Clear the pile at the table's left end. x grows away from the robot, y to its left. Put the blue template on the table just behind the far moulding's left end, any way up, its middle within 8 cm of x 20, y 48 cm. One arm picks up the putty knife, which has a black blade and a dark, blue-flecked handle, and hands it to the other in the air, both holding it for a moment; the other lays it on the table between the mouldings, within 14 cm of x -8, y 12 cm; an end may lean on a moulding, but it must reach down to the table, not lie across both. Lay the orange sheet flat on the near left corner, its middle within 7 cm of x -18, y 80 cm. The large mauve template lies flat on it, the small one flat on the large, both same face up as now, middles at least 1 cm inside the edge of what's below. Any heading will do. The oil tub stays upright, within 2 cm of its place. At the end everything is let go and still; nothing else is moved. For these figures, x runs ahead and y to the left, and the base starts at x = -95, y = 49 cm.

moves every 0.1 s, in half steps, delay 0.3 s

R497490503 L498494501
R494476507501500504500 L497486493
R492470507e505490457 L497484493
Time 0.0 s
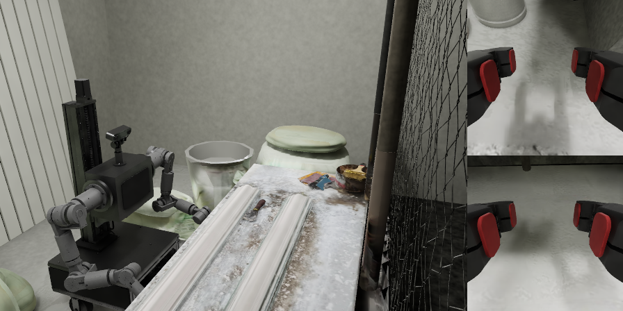C520 R461846587569567471462499407106e320790633 L532871788568569476468499405106e393793843 E500515

R492470507501500504500e501486446 L496484495501502502500
R489472506 L495482493
R492470507501500504500 L495484493
R493470509504500505500e512484457 L497482493
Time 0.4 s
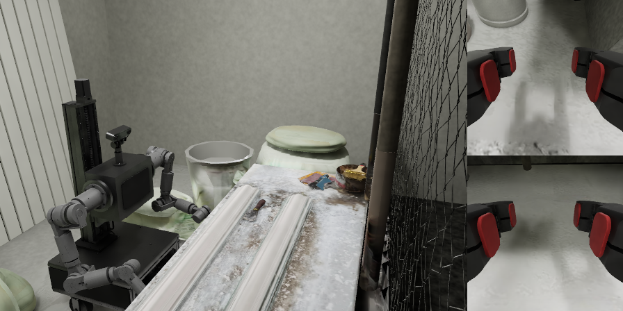C520 R460841588567568472463499407106e321789629 L531869789568570477468499405106e393793843 E500515

R494472507e508480448 L495486493
R491474504501500504500 L495486493499500503500
R492474507 L495484493
R492472507501500504500 L496482491
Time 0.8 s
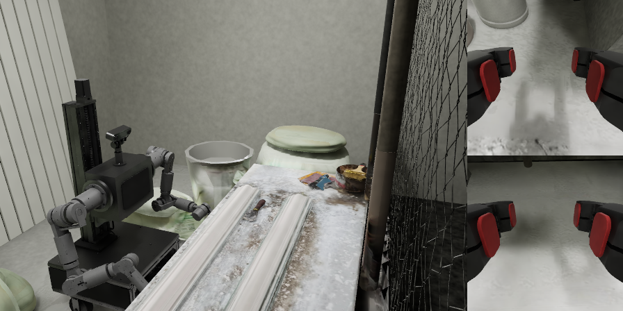C520 R458836589565571473463499407106e323787622 L530866789567570477468499405106e393792844 E500515

R493470509e518482468 L496482491
R493470509501500504500e518480463 L495484493501502502500
R492472507 L495484493
R492472507501500504500 L497484493
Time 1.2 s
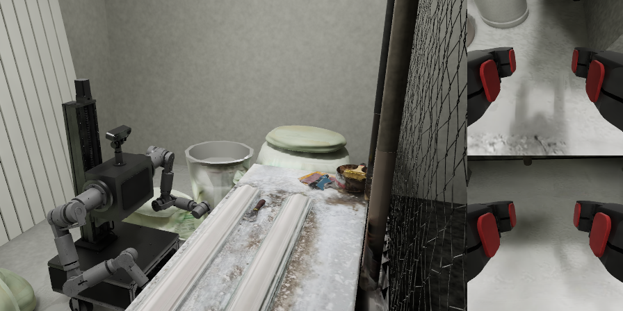C520 R455830591563574474463499407106e327784617 L528864789566571477469499405106e393792844 E500515

R492474507501500504500 L497484493
R495472508501500504500 L495484493
R493470509503500503500e525484480 L495484493
R493470509503500503500e524482478 L495484493501502502500
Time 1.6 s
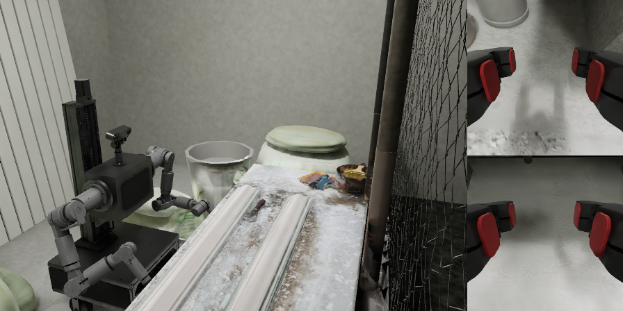C520 R453826592560575474463498407106e330781613 L527861789566572478469499405106e393792844 E500515

R492470507 L495484493
R493470509501500504500 L496482491
R493472509 L496482491
R495470508501500504500 L497484493
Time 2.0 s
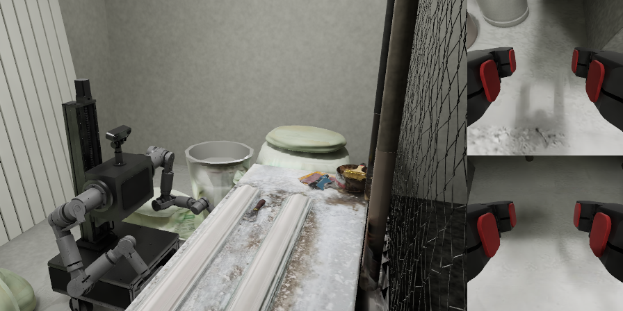C520 R451820594559577476463499407106e335779610 L526859790565573478469500405106e393792844 E500515

R495472510 L497484493499502503500
R495472508503498503500 L495484493
R493472509 L497482493
R495468508501500504500 L496482491
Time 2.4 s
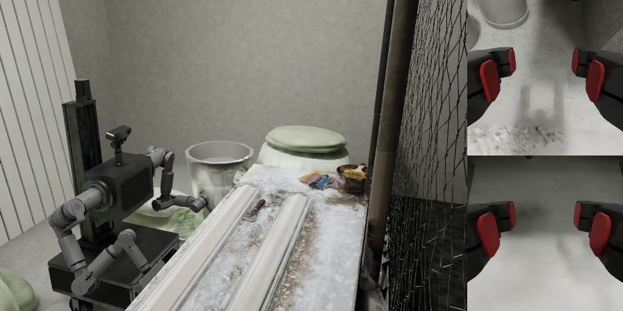C520 R449814595556580477463499407106e342775609 L524856790564574478469499405106e394792844 E500515

R493472509 L495484491
R493470511503500503500 L495484493501502502500
R490472508 L495484493
R493470509501500504500 L497482493
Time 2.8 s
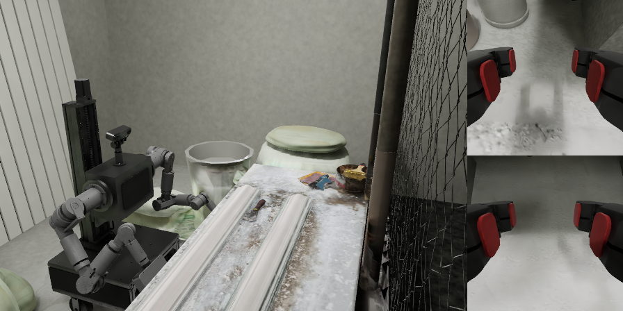C520 R448809596554581477463498407106e347772608 L523853790564574478468499405106e395792845 E500515

R492474507 L496484491
R495472510501500504500 L497484493
R493474509 L497484493501502502500
R493472511503500503500 L495484493
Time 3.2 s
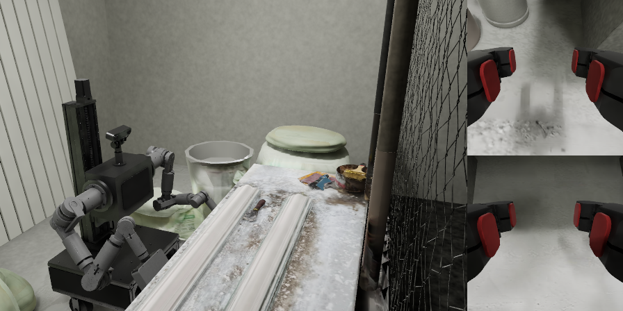C520 R445804598551583479464498407106e353768608 L522851790563575478468499405106e396792844 E500515

R493472509 L497482493
R493470509501498504500 L495484491
R493472509 L495482491
R493470509503500503500 L495482491
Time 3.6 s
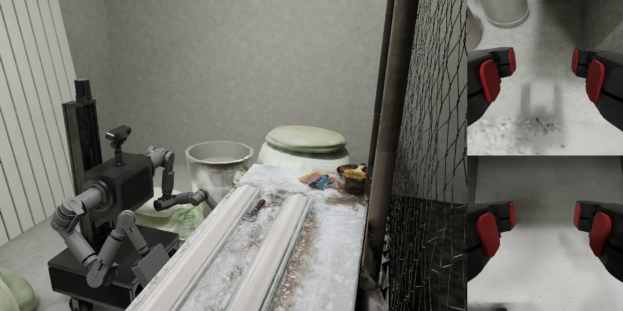C520 R443799599549585480463499407106e359764608 L521848791562576479468499405106e397792844 E500515

R493474509 L498484494501502502500
R495474508501500504500 L497486493
R493474509e506462487 L496482491
R493468511501500504500e501456485 L495480493
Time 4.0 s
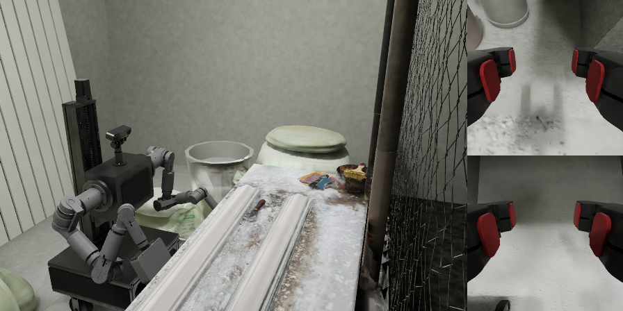C520 R442793601546587481464499407106e364758608 L519846791561576479468500405106e396792843 E500515

R493470509 L495480493
R493468509503500503500 L497480493499502503500e493486471
R490470508503500503500 L495482493e496486472
R493470509501500504500 L496480491
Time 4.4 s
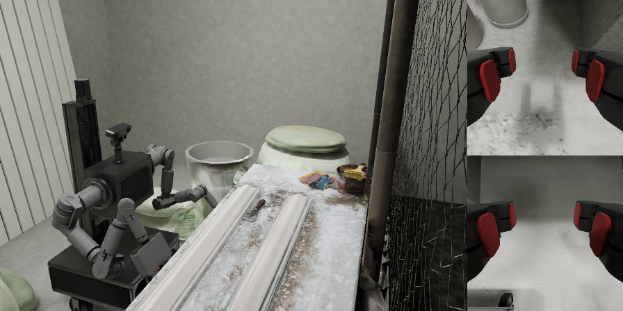C520 R439788603543588482464499407106e366751607 L518843791561577479468500405106e395788840 E500515

R493472509e505460485 L496482491
R493470509501498504500e501458480 L496482491
R492470507501498504500 L497480493500502500500e500480496
R493470509503500503500 L495478493
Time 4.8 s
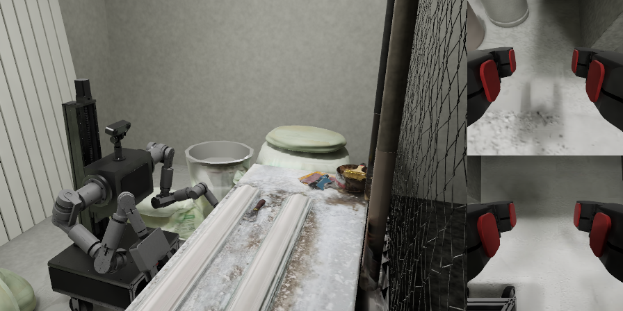C520 R438783605541590484464499407106e368745606 L517841792560577479468500405106e394785838 E500515

R493472509503500503500 L495480493501502502500
R493470509501500504500e505456485 L495480493
R493470509501500504500e499452479 L496478491e501478504
R492468507501500504500 L496478491e502476516
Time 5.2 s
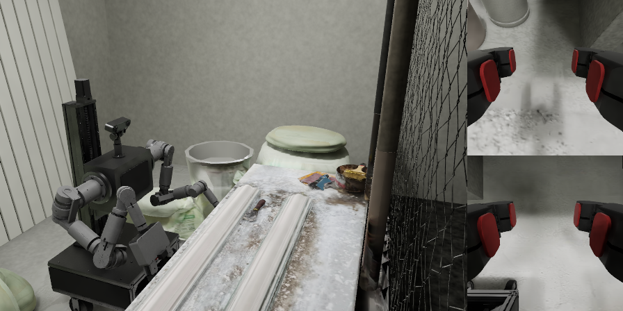C520 R436778606538591485464500407106e369737604 L515838792558579480467500406106e392781837 E500515

R494476507 L499484492
R490458514507504506500 L491468493501502502500
R487434522511508511500e534426521 L481450494501502504500
R492424529517516504500e528430524 L482442492501500508500
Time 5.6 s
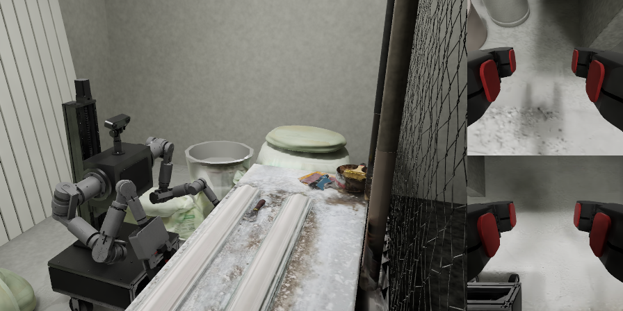C520 R434772607536592486464499407106e371728603 L514835792558579480467500405106e391775830 E500515

R499450520513512506500 L487462488496500501500
R498456518513514501500 L490458495497502499500
R501460515509510507500 L490472495e485456523
R502458516515514505500 L487464494501502502500
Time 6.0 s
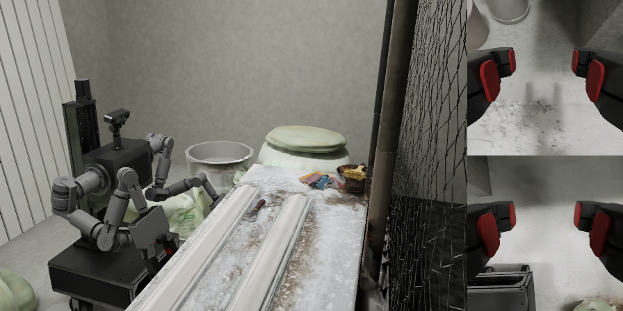C520 R432761611529595492456506410106e375718606 L511826792556581481467500405106e386765812 E500515

R502464512512512508500 L493470494
R504460516512518504500 L492462495e499462543
R505466513509512507500 L493470494e499466560
R504462516515516505500 L489464498501502502500
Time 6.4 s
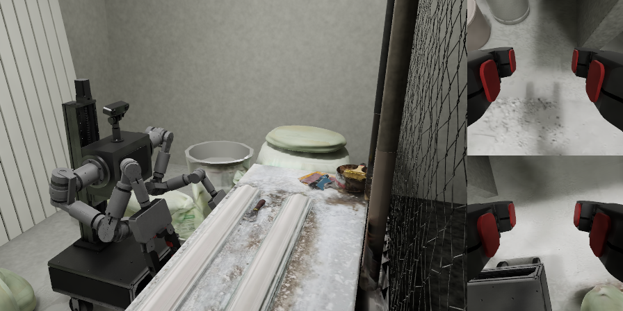C520 R432754614525597498447512416106e376709609 L508822793554582482467501406106e384756816 E500515

R502468512511512507500 L492472495
R504462516512516504500 L491462493499502503500e509458541
R504468511508512505500 L496468491e510462556
R504462516514516503500 L490464497501502502500
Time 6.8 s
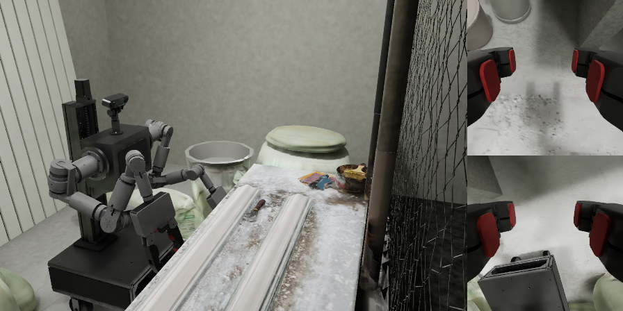C520 R432747617521598504438516423106e378700612 L506816795553583483467501405106e383748824 E500515

R504470511511510507500 L493472494
R503458514514516510500 L491462493501502502500e510456537
R502448523520526501500 L483450494501502504500e514456544
R506460515514516508500 L488464496
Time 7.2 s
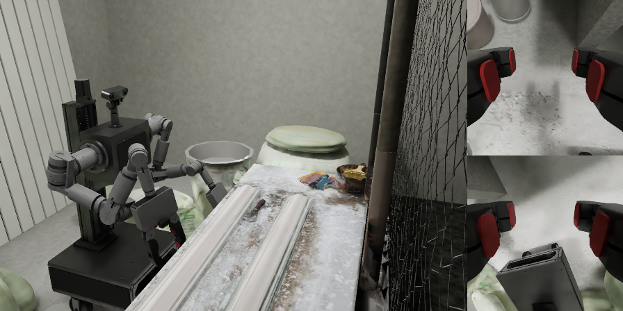C520 R432741619517598510430520431106e378691612 L503811795552584482467501406106e383739831 E500515

R503462514513514506500e486446475 L490464495
R504468511509510507500e486444475 L493472494
R505458513514514510500 L489464493499502503500e509450524
R503446520519524506500 L483450494500502504500e515450524
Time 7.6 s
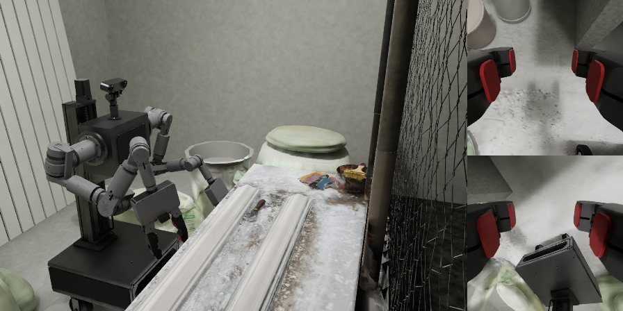C520 R433734623515597519421523444106e377681610 L500804795549585483466501406106e384730836 E500515

R503460514514516508500 L490464495
R505458513514516510500e488446481 L489464493501502502500
R506444521521524509500e481446473 L481452494501502504500
R505436524523526511500 L480442497501502504500
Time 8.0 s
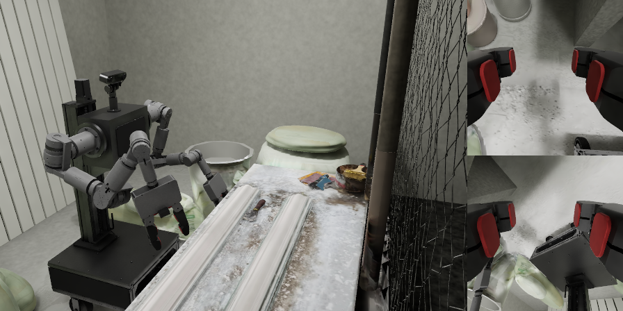C520 R433725626513595528412524458106e374670606 L497797795548586484466501406106e383719840 E500515

R505434524524526512500 L481442494500502504500e511450511
R507434523522526513500 L481442494500502504500e511450513
R507434523522526513500 L480444497502502506500
R507434523524526512500 L478444498
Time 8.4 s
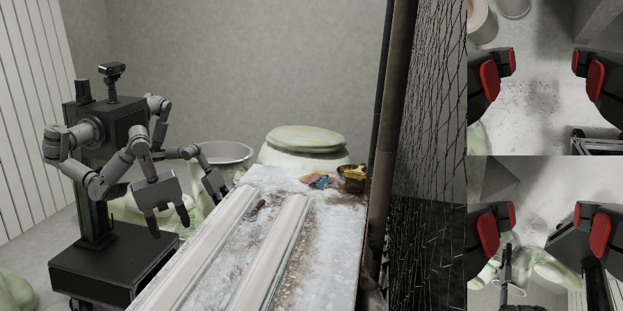C520 R434714630514591539406524477106e372661603 L493788797545588485466501406106e383710840 E500515

R507434523524526512500 L480442497501502504500
R505436524524526512500 L481444494501502504500
R505436524523528511500e478466487 L481446494500502504500
R503452518515522507500e479480484 L489466493e466452387
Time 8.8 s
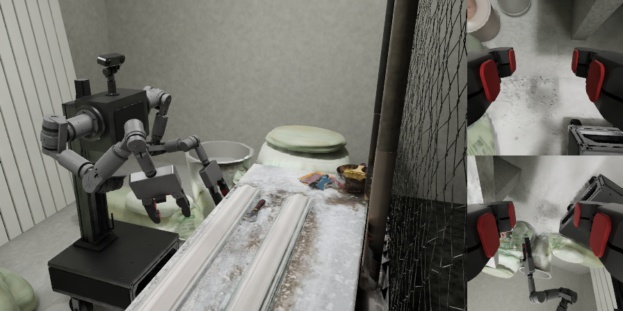C520 R435700636515583553401516503106e369651599 L487777798541590487466502406106e381699834 E500515

R502468512510512505500 L498484488
R502478510508508503500 L504494488e496494482
R502480510508508503500 L505494490e505502507
R503480507507508502500 L505494492
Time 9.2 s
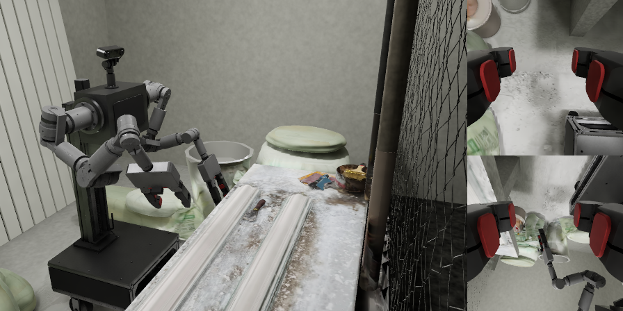C520 R435692639518579559402510517106e366646597 L484772798539591487466501406106e376692822 E500515

R502484506505508502500 L505494492
R502488506505506502500 L504496494e504502509
R502488506504504500500e489496487 L500498496e503504514
R502486506503504501500e486496486
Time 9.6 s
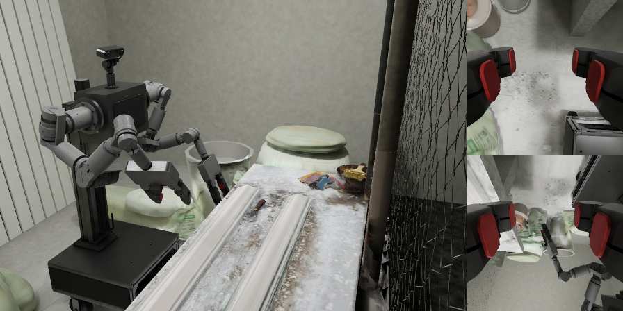C520 R435688640521576562403507524106e365646597 L485771797539591486465501406106e376691819 E500515

R500488504503504501500
R500490504503504501500 Le504502509
R501490504503504501500 Le503504514
R501492504504504500500 Le502502512
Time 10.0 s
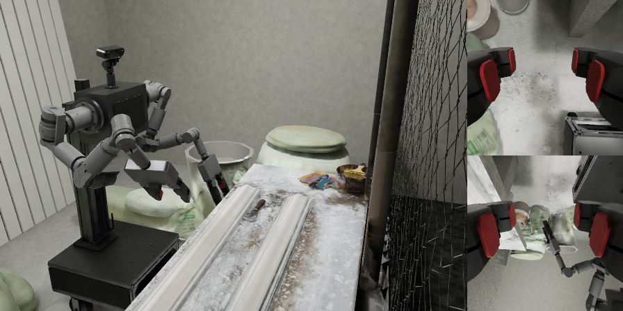C520 R435686641522574563404505527106e364646595 L485771797539591486465500406106e376691819 E500515

R501492504503504501500 Le504502511
R501492504503504501500 Le502502512
R502490506503504501500 Le503502514
R502492506 Le505504513
